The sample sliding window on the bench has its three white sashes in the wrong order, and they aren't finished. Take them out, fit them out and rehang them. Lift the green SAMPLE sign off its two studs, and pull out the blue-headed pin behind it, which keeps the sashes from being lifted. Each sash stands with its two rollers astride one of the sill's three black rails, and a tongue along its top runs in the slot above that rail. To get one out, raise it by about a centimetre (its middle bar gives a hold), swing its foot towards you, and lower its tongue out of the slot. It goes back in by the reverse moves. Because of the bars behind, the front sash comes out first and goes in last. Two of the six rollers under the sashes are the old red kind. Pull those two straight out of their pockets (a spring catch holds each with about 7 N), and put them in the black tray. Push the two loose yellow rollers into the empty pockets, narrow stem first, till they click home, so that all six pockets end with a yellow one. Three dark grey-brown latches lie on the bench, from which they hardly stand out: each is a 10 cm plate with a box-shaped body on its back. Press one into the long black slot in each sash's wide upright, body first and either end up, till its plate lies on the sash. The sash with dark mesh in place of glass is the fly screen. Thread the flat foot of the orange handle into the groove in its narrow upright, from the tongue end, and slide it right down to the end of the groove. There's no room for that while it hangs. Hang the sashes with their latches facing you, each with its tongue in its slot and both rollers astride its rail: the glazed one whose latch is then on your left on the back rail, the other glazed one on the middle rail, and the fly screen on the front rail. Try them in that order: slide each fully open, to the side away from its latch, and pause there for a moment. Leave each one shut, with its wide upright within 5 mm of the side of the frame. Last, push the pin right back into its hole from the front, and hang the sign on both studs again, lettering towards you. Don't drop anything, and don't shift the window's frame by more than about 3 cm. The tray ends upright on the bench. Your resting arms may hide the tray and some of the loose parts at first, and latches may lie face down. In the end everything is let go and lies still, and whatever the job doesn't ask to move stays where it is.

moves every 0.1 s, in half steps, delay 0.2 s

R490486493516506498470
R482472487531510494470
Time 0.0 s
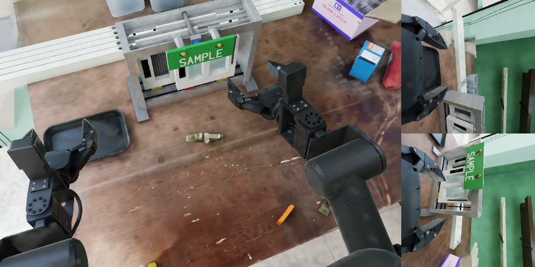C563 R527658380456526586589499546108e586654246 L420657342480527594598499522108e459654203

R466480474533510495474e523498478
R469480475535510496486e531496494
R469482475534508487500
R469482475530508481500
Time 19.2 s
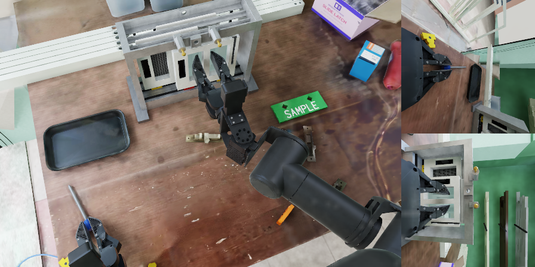C563 R503655386469501595595501531034e587648268 L432691291449545574582499557016e413626188

R498500499500500500475 L502504496
R498500499500500500485 L502504496
R498500499500498500485 L502504496
R498500499500498500485 L502504496
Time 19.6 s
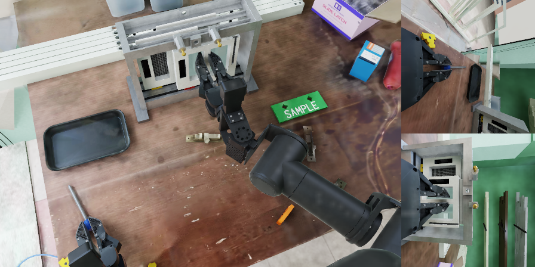C563 R503654387469501595595500531016e587647270 L432691291449545574582499557016e413626188

R500496500 L502504496
R500490500 L502504496
R498484499 L502504496
R500478500 L502504496
R499480502 L502504496
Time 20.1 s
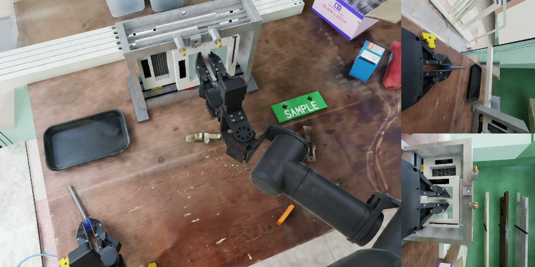C563 R503654386469502595595500531016e587647270 L432691291449545574582499557016e413626188

R501484503 L502504496
R503486503 L501504498
R503486503 L501504498
R503486503 L502504496
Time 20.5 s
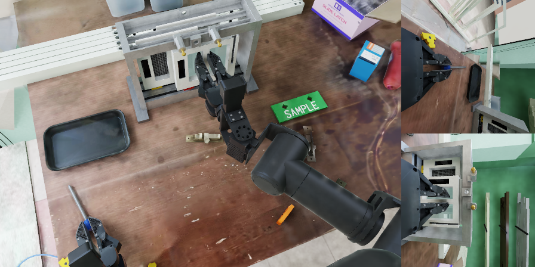C563 R502654386468502595595500532016e588647270 L432691291449545574582499557016e413626188

R501488503 L502504496
R501490503 L502504496
R499494502 L502504496
R500494500 L502504496
R500496500 L501504498
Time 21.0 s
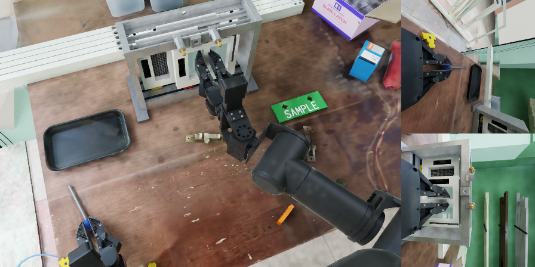C563 R503653386468502595595500532016e588647270 L432691291449545574582499557016e413626188

L501504498
L502504496
L502504496
R502500496495500498490 L502504496
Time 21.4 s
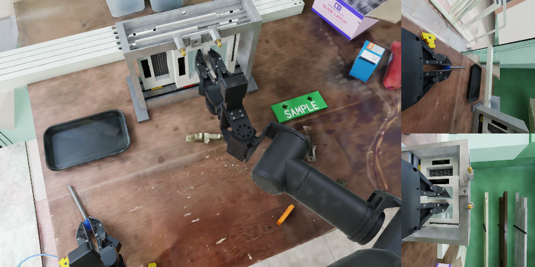C563 R503652387468501595595500532016e588647270 L432691291449545574582499557016e413626188

R503496493489500495490 L502504496
R504494491486500496490 L501504498
R503496493486500496490 L501504498
R503500493486500496490 L502504496
R503498493486500496490 L502504496
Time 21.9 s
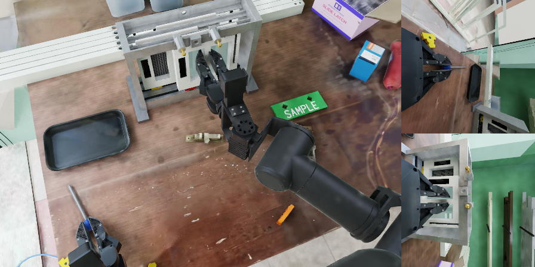C563 R503652385469509595595500531016e590646271 L432691291449545574582499557016e413626188

R501496494488500497490 L502504496
R501496494488500497490 L502504496
R502510495493500497490 L501504498
R502520495 L501504498
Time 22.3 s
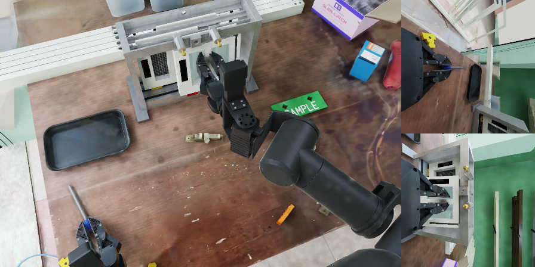C563 R504652384469519593595500531016e590646272 L432691291449545574582499557016e413626188

R501534492 L502504496e507506490
R500542489 L502504496e507506490
R507528466 L502504496
R515514443 L502504496
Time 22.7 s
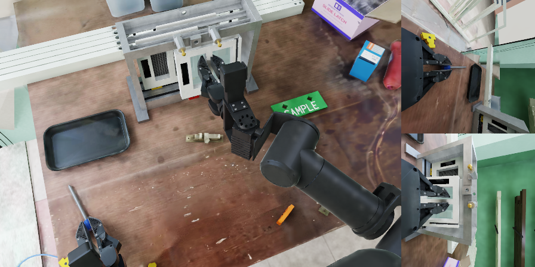C563 R505656383470521593595500531016e591646271 L432691291450545574582499557016e413626187

R511500426490492498490 L502504496
R506498422481486494490 L502504496
R503490453488490497490 L502504496
R497484472485490495490 L502504496
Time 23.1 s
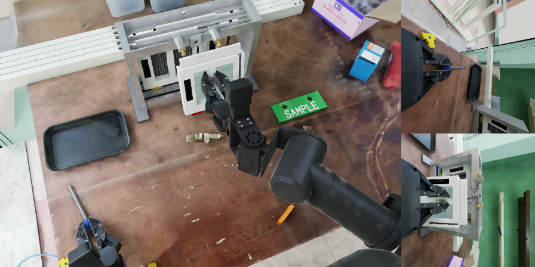C563 R506658372467526591594500534016e596647266 L432691291450545574582499557016e414626187

R488490468472484490490 L502504496
R483470470472480490490 L502504496
R486462478474480490490 L502504496
R485472474471484491490 L502504496
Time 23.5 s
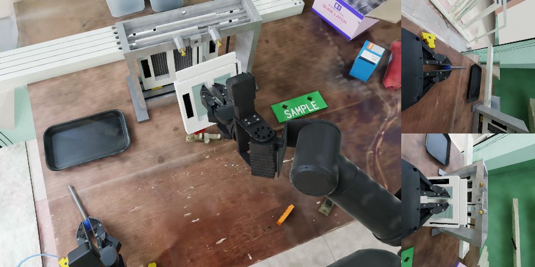C563 R505658364460543581590501543016e598645269 L432691291450545574582499557016e414626187

R482476472468486492490 L502504496
R481492465467492492490 L502504496497500501521e507506490
R482500461467496490490 L502504496497500501521e509506491
R479514449464500488490e460478541 L501502498500500500518
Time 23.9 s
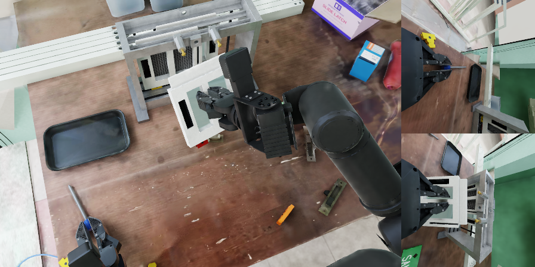C563 R502654357457563564585506552016e591642279 L432692291450545573582500557017e414627187

R480522447464504488490e481472542 L500494504503500499507
R488530453471506487490 L505466498
R492534455475506487490 L511438490
R496532459480506487490e546436558 L513428486
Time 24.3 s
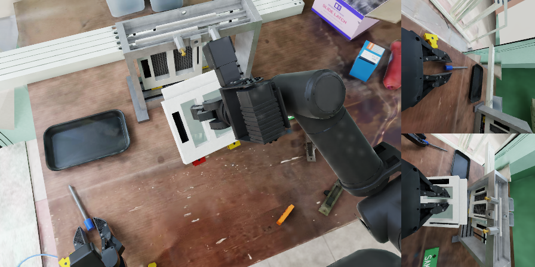C563 R499657347463580547587512547016e584637287 L433692290450547573582500557035e414626185

R500534461481508485490 L530438487493506497500
R497536457478510486490 L546444490485512495500
R497534462482508487490 L543446497489512495500e487480494
R500538461481512485490 L548454500485514493510e494488499
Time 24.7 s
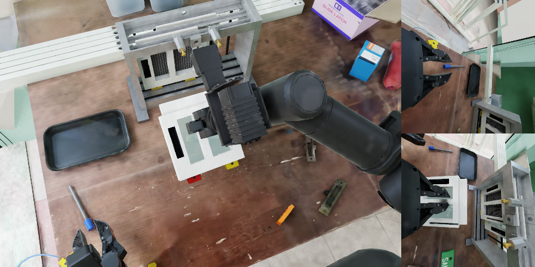C563 R498663339473590535591513538016e590627296 L438682286452551571584501555035e411621184

R499544449476516485490e492446538 L557466495477516492510
R500532465485508489490 L540466505489512495508
R500534465483510488490 L542470508489514495500
R500544452474518484490 L560480498477518492500
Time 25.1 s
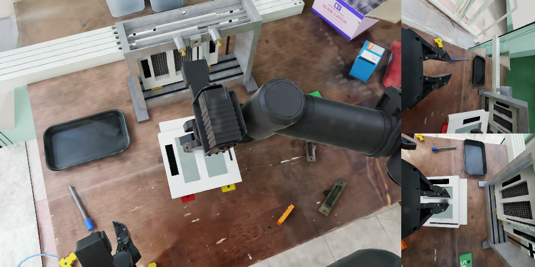C563 R497670330483596523596510527016e589618303 L448675284462563568589504546043e409619186

R496532461483508488490e478468521 L542474510489512495500
R496532465485508489490 L539480511492512494500
R498542455477516488490 L555496498482516492500
R497538457481510489490 L541490505489512495500e514526528
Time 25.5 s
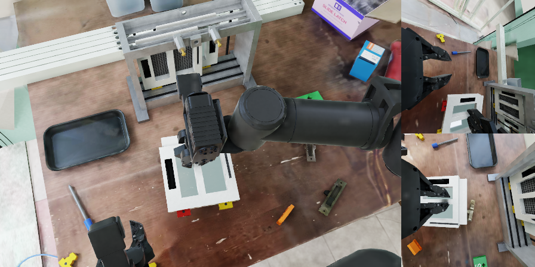C563 R497676323492599513598506519016e585614306 L457672283471572563593505537045e408620191

R497546472490504493490e482488507 L535496509489510495500
R498560484491504496490e484490506 L543510502483512494500
R504560482492504494490 L543506506487512494500
R503540488495502496490 L542512504485512495500
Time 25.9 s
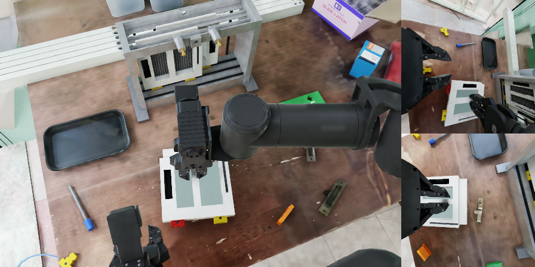C563 R496685317498600502600502509016e581613306 L468674281481582554596504527045e410624198

R498524490 L545518503483514494500
R499518493e492474512 L541516507486514496500
R501512492e493466516 L524510506495506498500
R506504501 L520508505495504498500
